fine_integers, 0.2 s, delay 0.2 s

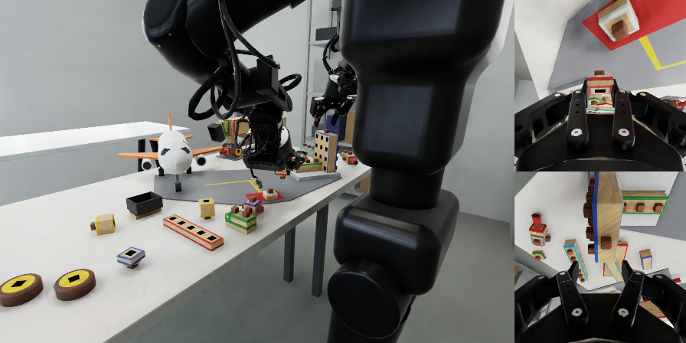R 314 -292 167, 41 -27 -87, 53 85 -1, 62. L 299 -32 69, 28 -66 -70, 93 38 2, 31. Camera -131 587 296, 62 -73 -29, -77 -64 0
31417,-29227,16697,7243,25489,-2061,6203,29877,-3230,6877,13502,19974,-5534,3119

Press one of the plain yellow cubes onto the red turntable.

31463,-29251,16748,7237,25466,-2071,6344,31525,2873,8753,11693,20594,-4641,37
